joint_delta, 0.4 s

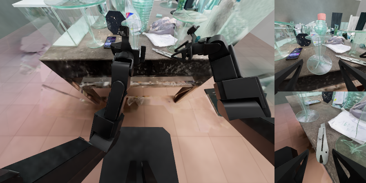R joints -40 31 15 -76 -62 49 66, 651 -200 33, 43 73 -54, 86 -51 0, 65. L joints 16 6 -22 116 -10 11 -44, 595 55 107, 99 -14 0, -14 -99 0, 99. Torso joints 160. Base. Camera 217 26 312, 51 -1 -86, 1 -100 1

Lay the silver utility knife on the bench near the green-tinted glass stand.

R497501500516514513486500 B500500500
